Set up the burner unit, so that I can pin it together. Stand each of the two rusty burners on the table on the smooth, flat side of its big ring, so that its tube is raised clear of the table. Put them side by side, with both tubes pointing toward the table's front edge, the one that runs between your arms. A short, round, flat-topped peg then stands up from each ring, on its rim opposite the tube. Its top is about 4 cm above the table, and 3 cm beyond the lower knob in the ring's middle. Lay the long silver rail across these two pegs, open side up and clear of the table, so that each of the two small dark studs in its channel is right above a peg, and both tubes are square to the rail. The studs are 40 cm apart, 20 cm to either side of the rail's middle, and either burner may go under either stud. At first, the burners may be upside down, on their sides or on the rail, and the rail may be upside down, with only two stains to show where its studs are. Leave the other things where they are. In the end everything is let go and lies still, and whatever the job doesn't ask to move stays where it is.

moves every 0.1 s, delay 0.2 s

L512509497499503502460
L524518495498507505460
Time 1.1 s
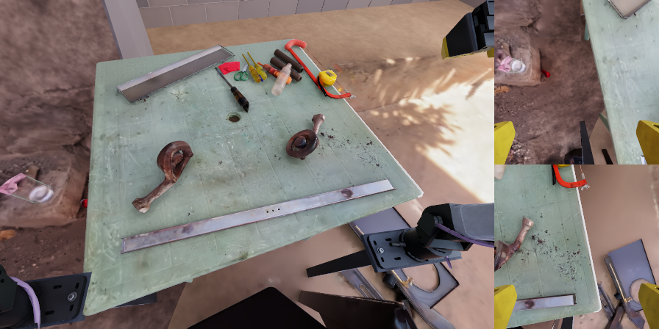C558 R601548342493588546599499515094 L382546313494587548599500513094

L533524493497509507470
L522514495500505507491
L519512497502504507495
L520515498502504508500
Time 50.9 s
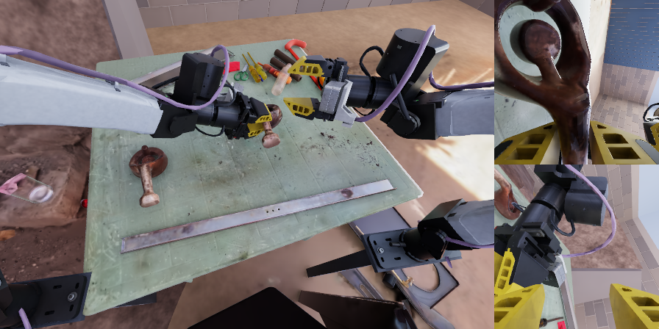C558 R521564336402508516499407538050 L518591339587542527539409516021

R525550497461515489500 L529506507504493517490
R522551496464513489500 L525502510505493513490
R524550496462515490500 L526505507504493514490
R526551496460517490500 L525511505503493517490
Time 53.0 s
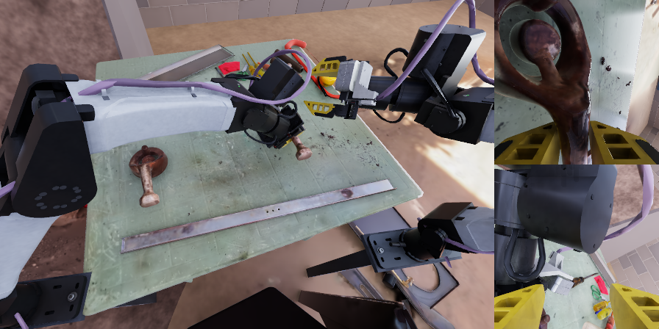C558 R532566337409523535508427568050 L536602339562571535567430524021

R507540494482502494500 L504490503503501497490
R506538494484502494500 L504490503503501497490
R505537493485502494500 L504490503503501497490
R505537493485502494500 L504490503503501497490
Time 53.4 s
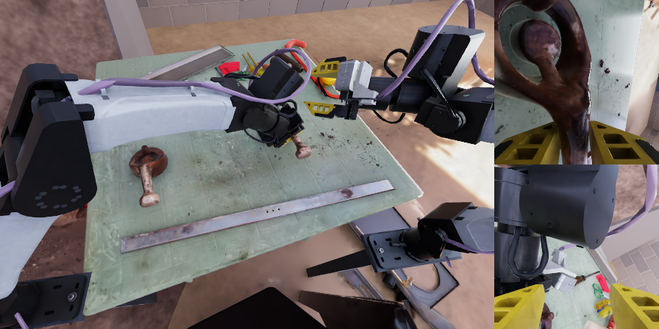C558 R533567337409523535508428569050 L536602339562570535567429524021

R505536493485501494500 L504490503503501497490
R505535493485501494500 L503491503503501497490
R505535493485501494500 L503492502502501498490
R504534493486501494500 L502493501
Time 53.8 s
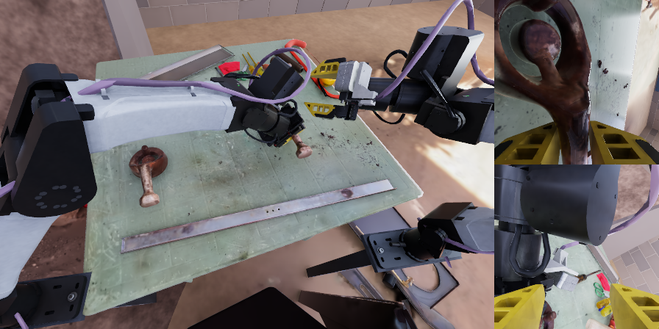C558 R533567337410524535508429570050 L536601340563569536566428523021

R504533493486501495500 L501495500
R504533493486501495500 L500496499
R504533493486501495500 L500498499
R504533493487501495500 L500498499
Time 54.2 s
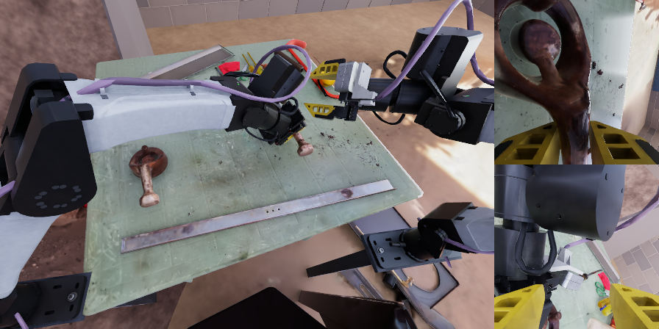C558 R533568337410525535508429570050 L537600340563568537565427522021

R512534494482507494500 L500498499
R519535494476513494500 L500498499
R525535493472518494500 L500498499
R529535493470521494500 L500498499
R531539494468522493500 L500498499
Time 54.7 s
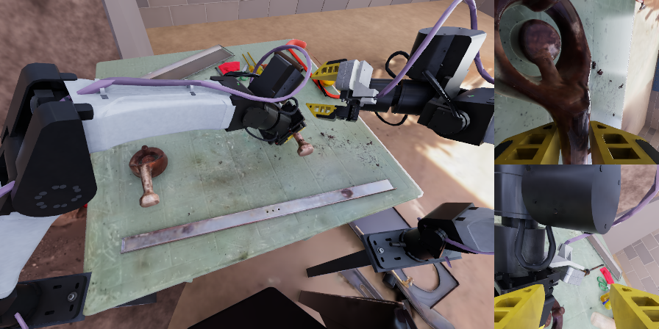C558 R535567337412527539512433573050 L537600340563568537565427522021

R532542495467523493500 L500498499
R532541495467523493500 L503501499500500501490
R532537495468523493500 L506505499500499503490
R531532495469523494500 L509508498500498504490
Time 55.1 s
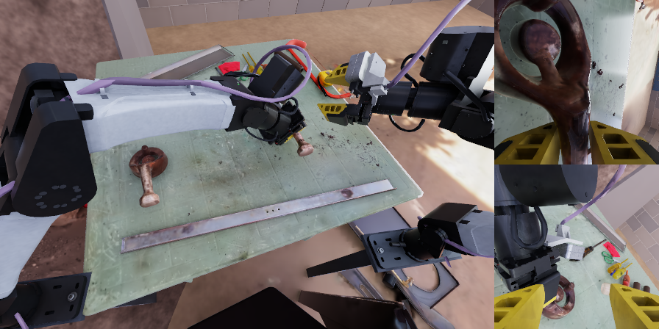C558 R541569337420535549526446580050 L537600340563568537565427521021

R532528495471524494500 L509518498499498506490
R532528494471524495500 L504529495497498508490
R533528493471524495500 L501534492496498510490
R533528492471524495500 L498532491496498509490
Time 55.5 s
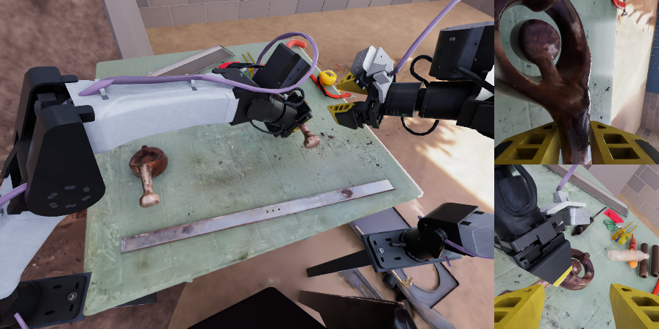C558 R548571337432547556541461583050 L540595343565565540563425519021

R533528491471524495500 L497525493497498507490
R533528489471523495500 L497518494497498505490
R533529489471523495500 L498517495498498505490
R533530488470523494500 L498517495498498505490
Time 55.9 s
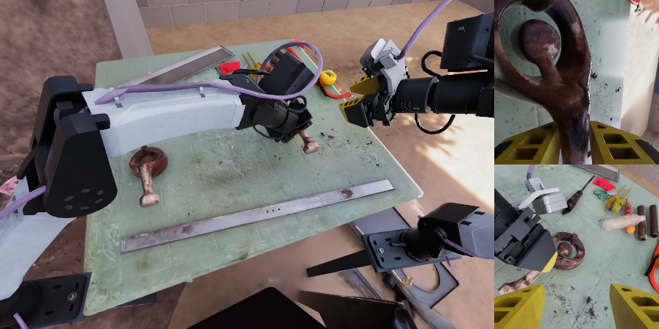C558 R557572338446559560560477577050 L540599342562568539566428521021

R532530487470523494500 L498517495498499504490
R531529486471522495500 L499516495497499504490
R528528485473520495500 L499516495497499504490
R525527484475518495500 L499516495497499504490
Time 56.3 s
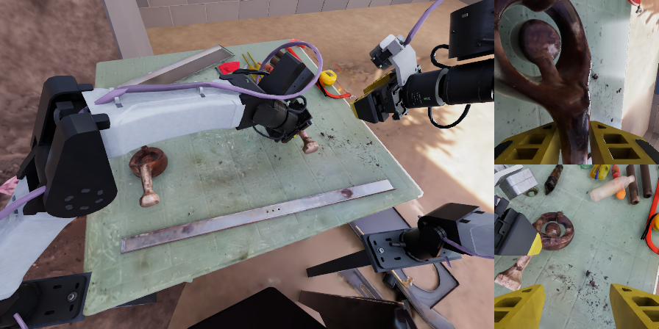C558 R563572339457569559572487568050 L540600342561568539566428521021

R519525484479513496500 L499517495497499504490
R517523484481511496500 L498519494497499504490
R517522485482510496500 L498518495497499504490
R517521486482511496500 L499515495498499503490
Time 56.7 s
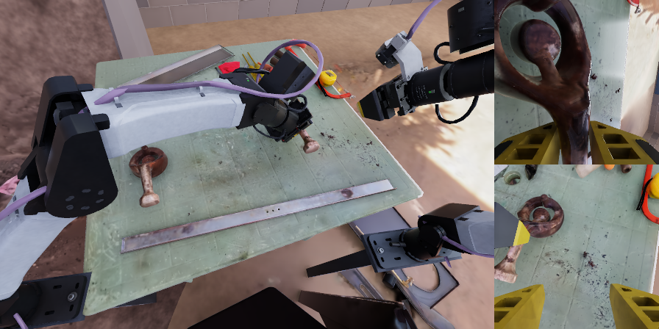C558 R568574338466577554582495558050 L540600342561569539567429521021

R515520486483510496500 L499515495498499503490
R514520485484509496500 L499515495498499503490
R514519485484508496500 L499515495498499503490
R512519486486507496500 L499515495498499503490
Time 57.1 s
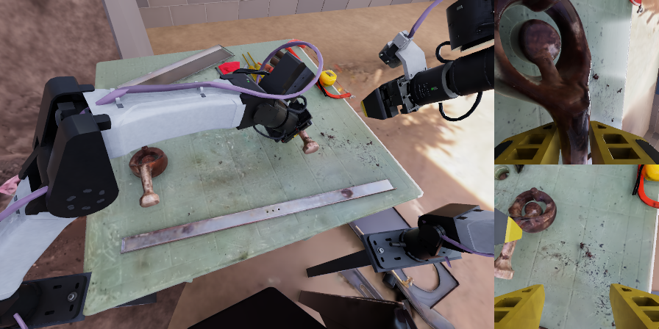C558 R570575338471581551586498552050 L540600342561569539567429521021

R510518487487505497500 L499515495498499503490
R508518486488504497500 L498514496498499503490
R508518486489503497500 L497511498498499503490
R507517487489503497500 L496508500
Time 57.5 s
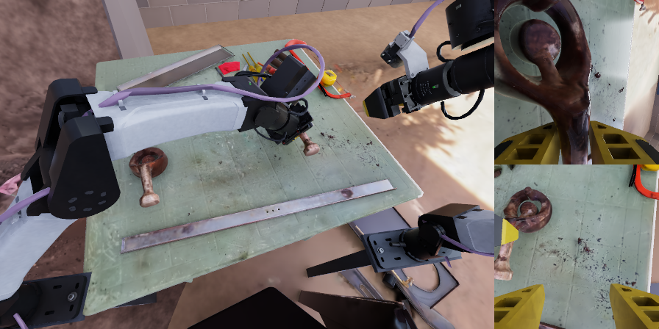C558 R572575338473582550587499549050 L541601341561569539567429522021

R507517487489503497500 L496507500
R507517487489503497500 L496505501
R507517487489503497500 L497503501
R507517487489502497500 L497503501
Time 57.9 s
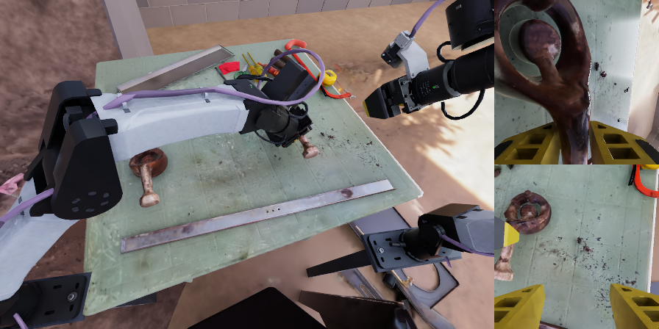C558 R572575338473582550587500548050 L540603341560571538568430523021

R507517487489502497500 L497503501
R506515488490502497500 L497503501
R505513489492502497500 L497503501
R504512489492502498500 L497503501
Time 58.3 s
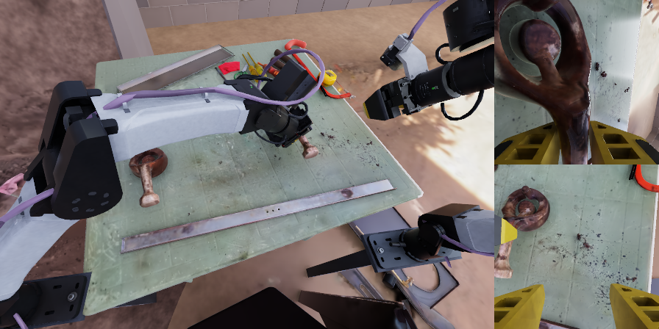C558 R572576337474584548588500548050 L540603341559571538568430523021

R504512490492501498500 L497502501
R504512490492501498500 L498502501
R504512490492501498500 L498502501
R504511490493501498500 L499501501
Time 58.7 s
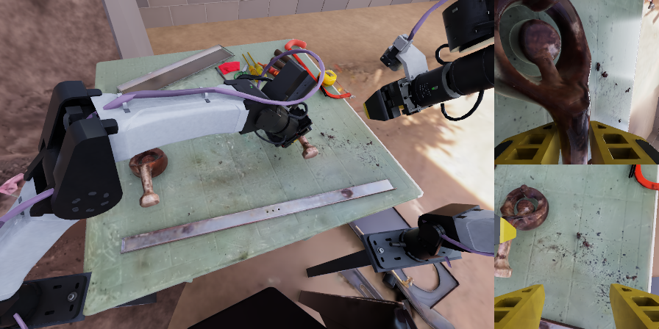C558 R573577337474584548588500547050 L540603340559571538569431523021

R504511490493501498500
R504511490493501497500
R504511490493501498500
R504511490493501498500
R504511490493501498500
R504511490493501498500
R504511490493501498500
R503511490493501498500 L500498501
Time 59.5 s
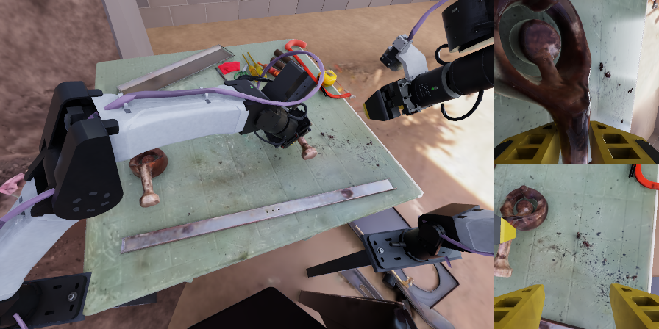C558 R573577337474584547588500547050 L540604340558572538569432523021

R503511491493501498500 L500498501
R502509493495501498500 L500498501
R502507494496500499500 L501498500
R502506495496500499500 L501498500
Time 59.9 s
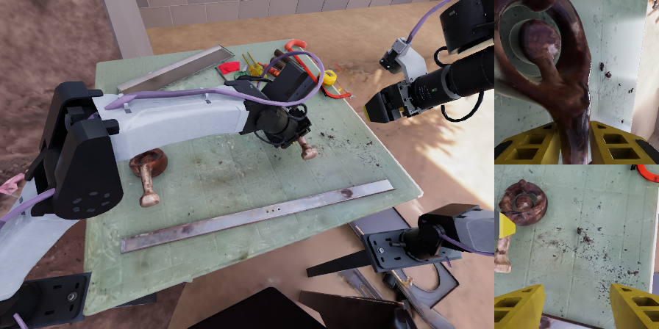C558 R573578336475586545588501547050 L540604340558572538569432523021

R501506495496500499500 L501498500
R502506495497500499500 L500498501
R502505496497500499500 L500498501
R502505496497500499500 L501498501
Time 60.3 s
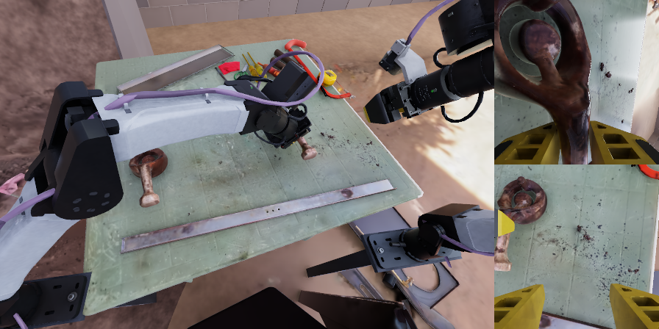C558 R573578336476586544589501546050 L540604340558572538569432523021

R502505496 L502501500
R502505496 L503504500
R502505496 L504506500
R501505497 L504507501
R501504498 L504506501
R500503499 L504505501
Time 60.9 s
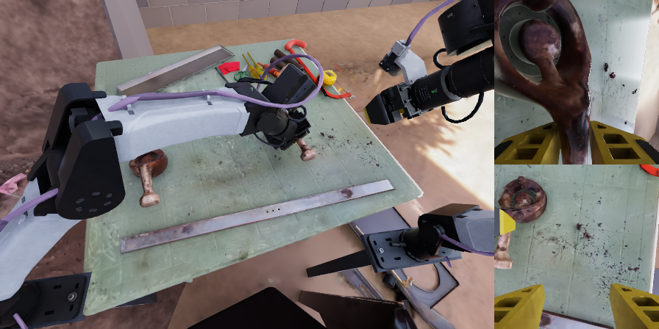C558 R574578335476587543589501546050 L540606340558573538570432524021

R500502499 L503506500
R500502499 L503506500
L502506499
L502506499
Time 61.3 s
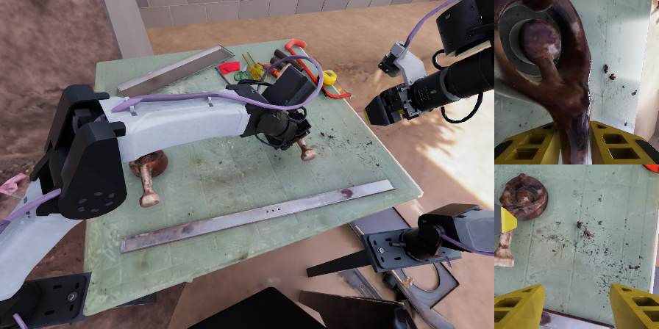C558 R574579335476587543589501546050 L540606341558572538569432524021

L502506499
L502506499
L502506499
L501506499
L501506498
L501506498
L501506498
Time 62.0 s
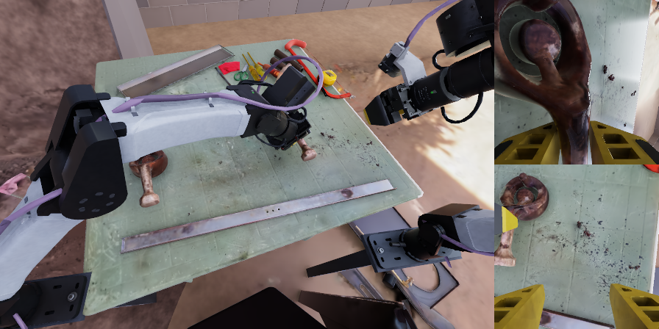C558 R574579335476587543589501546050 L540606341558572539569431523021

L500506498
L500506498
L500505498
L500506498
L500506498
L500506498
L500506498
L500506498
L500505498
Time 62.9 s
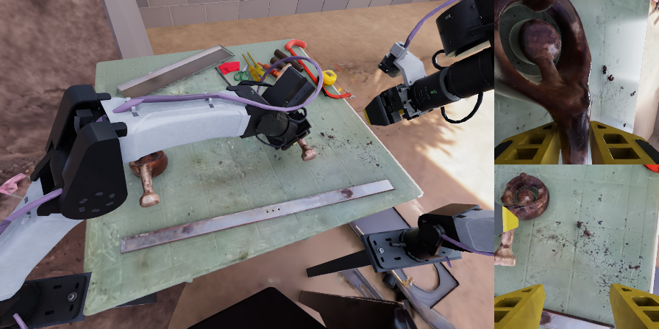C558 R574579335476587542589502546050 L541606341559571539568431523021

L500505497
L499505497
L499505497
L499505497
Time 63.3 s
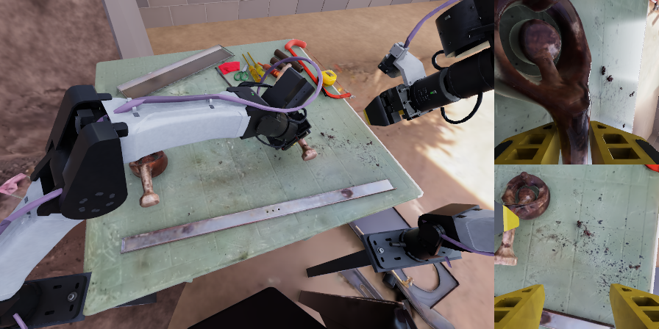C558 R574579335476588542589502546050 L541606342559570539568430523021

L499505497
L499505497
R490505492500492500524 L499505497498500501530
R481510484500485500524 L499505497498501501530
R473512477501478500513 L499505497498501501525
R468508476503475502500 L498506496497501502500
R466504478505473503500 L490495491497501502500
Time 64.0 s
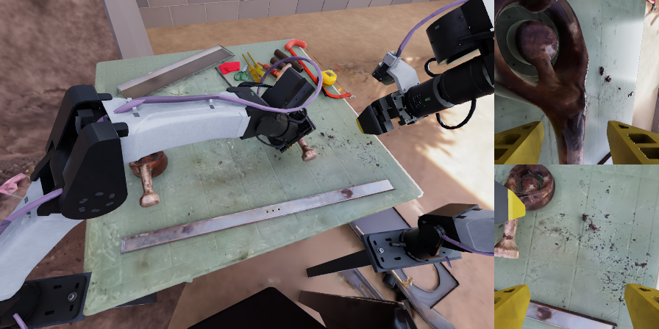C558 R572583331476589538585501552073 L541606342560570540567430522049

R465505479505473504500 L482483486497501502500
R464506479504473504500 L471473482498501503500
R465506479504474504500 L468452483501501501500
R473500486504481505500 L475452489
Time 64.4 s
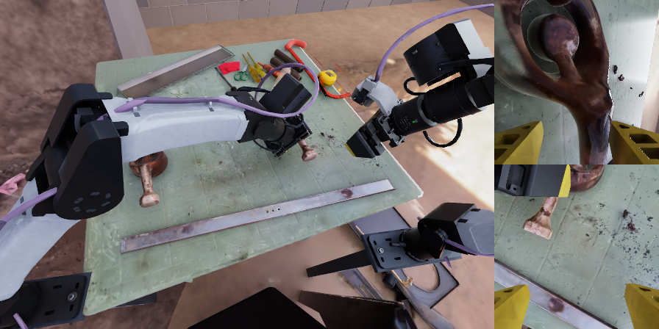C558 R563588322468590530569501572074 L538609339557573538570432524050

R475500488504482505500 L472458492503502502500
R475500488504482505500 L464470492503503505500
R474501486503482504500 L458482491502503508500
R474503485502482504500 L453482493504503509500
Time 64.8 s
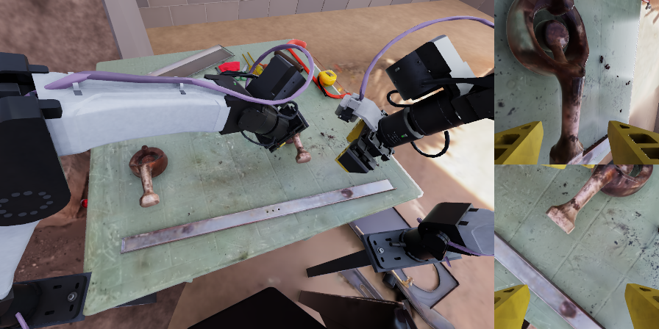C558 R556591316461589523552501586074 L531598334558572538570432521050

R475504486502482504500 L452478495505504509500
R474505485501481504500 L448478493506504509500
R480502489501486504500 L462479495505504507500
R479501489502486504500 L461481495505504508500
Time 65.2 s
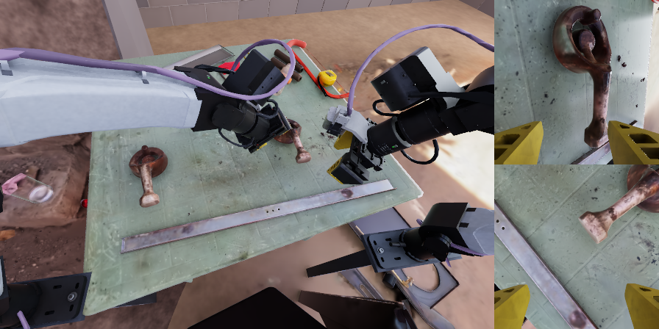C558 R551594311458589517539501592074 L519596333553575539576437518050

R478502487502485504500 L459484494505504509500
R475505484501482504500 L448487490504504511500
R480503488500486504500 L458487493503503509500
R480503488501486504500 L458484494504503508500
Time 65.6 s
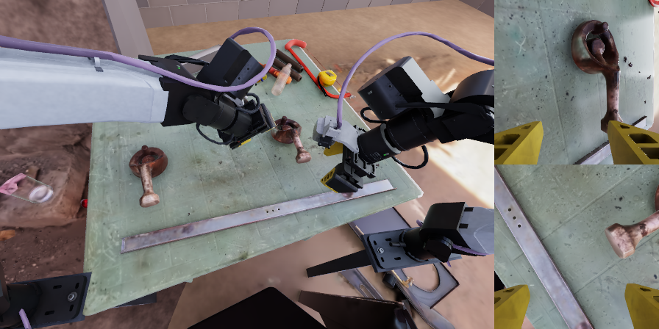C558 R545596307456589510524500597074 L507593331550577541580442512050

R478502487501484505500 L457486492504504509500
R475504483501482504500 L448489489503504511500
R480502487500486504500 L459489492503503509500
R480502487500486504500 L458488492503503510500
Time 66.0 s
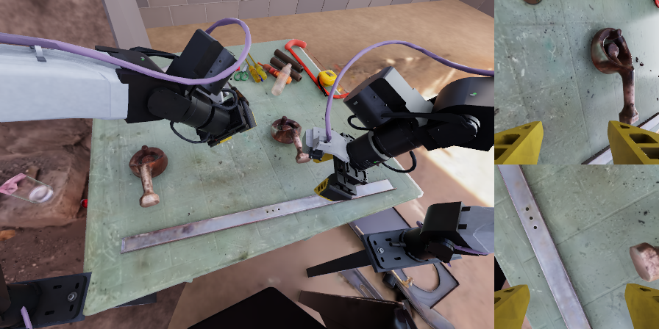C558 R542598304455589505513500599074 L498590330547578542583445508050

R478502486500485505500 L456490490503504511500
R475504482500482504500 L447492487503505513500
R479501486500485505500 L456492489502503510500
R480499488500487505500 L457491489502503510500
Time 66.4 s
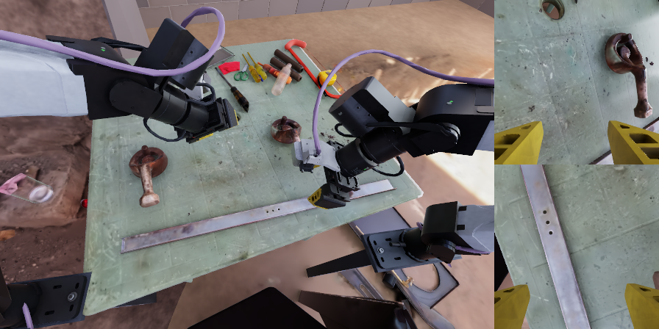C558 R537601300455589499500501600074 L487587329543578545587451503050

R480498489500487505500 L456492488502504511500
R478499486500486505500 L447494486502505513500
R481496490500488505500 L456495488501503511500
R482492493500491506500 L457493487502504510500
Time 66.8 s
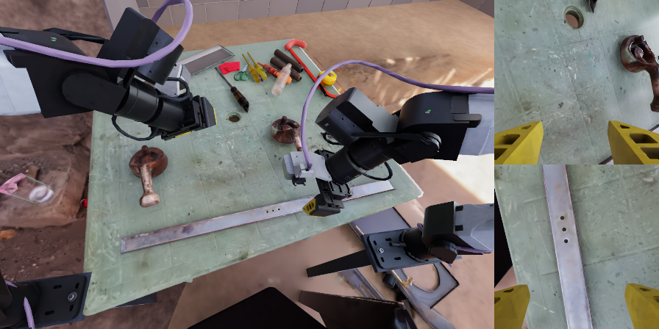C558 R534605295457590492486502599074 L474584327538580547591458499050

R483491495501492506500 L456494486502505511500
R482491495500492506500 L448496484501505512500
R483490496500493506500 L458496487500504510500
R485489498500495506500 L460495486501504510500
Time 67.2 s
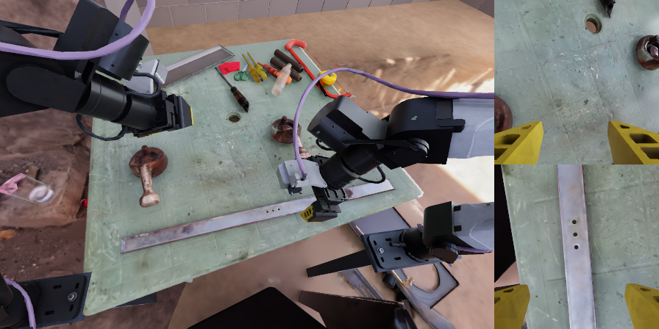C558 R533606293457590490481502598074 L464582326534580550593463495050

R486488498500496506500 L458497484500505511500
R487488498500496506500 L450498481500505513500
R487488498500496506500 L459497484500504510500
R488488499500497506500 L461497483500505510500
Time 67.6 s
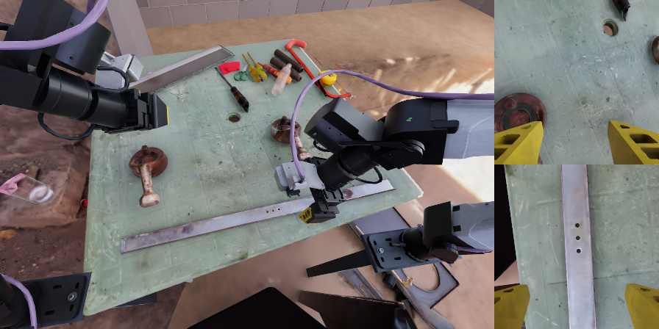C558 R532607293457590489479502598074 L453580325530580552595470492050

R488488499500497506500 L459498483500506511500
R488488498500497506500 L451499482500506512500
R488488498500497506500 L463499482499505509500
R488488498500497505500 L466499481499507509500
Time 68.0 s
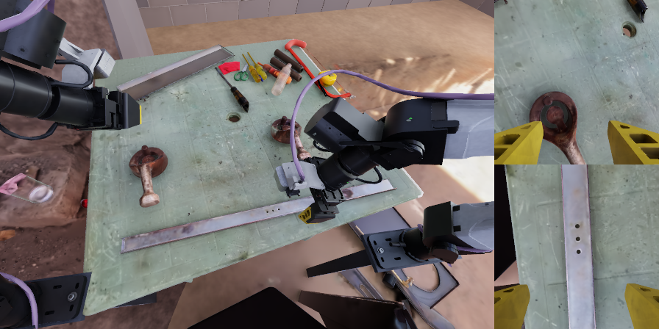C558 R532606293457590489479502598074 L441577324524579556597479489050

R489488498500497505500 L464500480498507510500
R489488499500497505500 L458500480498507510500
R489488499500497505500 L467500481498506508500
R489488499500497505500 L475500481498507507500
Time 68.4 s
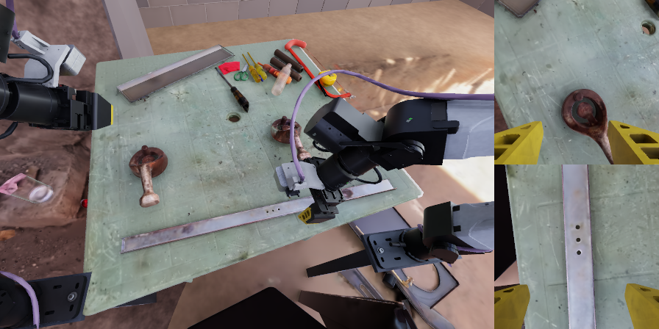C558 R531606293457589489478502598074 L428575322518579559598487486050

R489488499500497505500 L480503481497507506500
R489488499500497505500 L481503482496507505500
R489488499500497505500 L482502483497505504500
R491490499500497505500 L487502483497505503500
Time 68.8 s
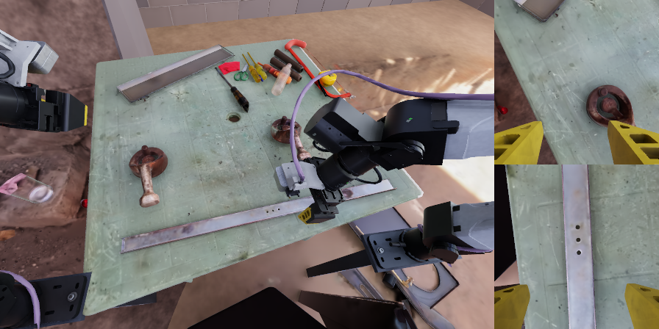C558 R531606293456589489478501598074 L419573321514578560599494484050

R494494498499498503500 L491502484497505502500
R497498498 L492503484496504502500
R498498499 L493504485496504502500
R498499500 L493503485496504501500
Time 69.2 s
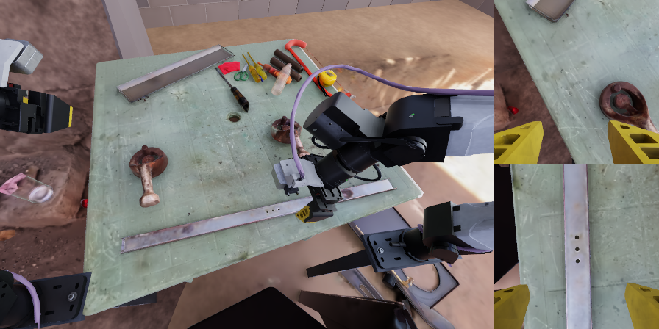C558 R529604293454588488476501597074 L414572320512578561598499482050

R498499500 L492502485497504501500
R498499500 L495502485497503500500
R498499500 L498503486496503500500
R498499500 L501504486496503499500
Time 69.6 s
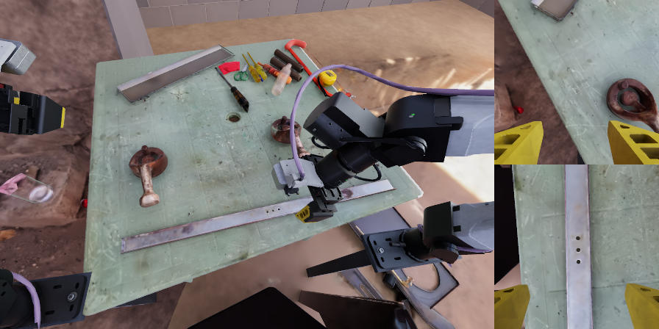C558 R529604293454588487476501597074 L411572319511578561598501481050

L501505486496502499500
L501504487496502499500
L501504487496502499500
L502503488496502499500
